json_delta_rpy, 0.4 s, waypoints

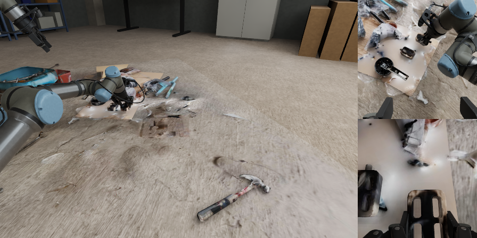R 715 368 52, 21 42 -88, 89 -46 0, 51. L 375 378 436, 50 2 -87, 0 -100 -2, 87. Camera 561 -932 688, 33 80 -50, 93 -38 0

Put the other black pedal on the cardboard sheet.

{"right": {"position": {"x": -4.3, "y": 4.8, "z": -4.7}, "rotation": {"roll": -0.3, "pitch": 0.3, "yaw": -0.2}, "grip": 0.12}, "left": {"position": {"x": 0.0, "y": -0.1, "z": 0.0}, "rotation": {"roll": 0.0, "pitch": -0.1, "yaw": 0.0}}}
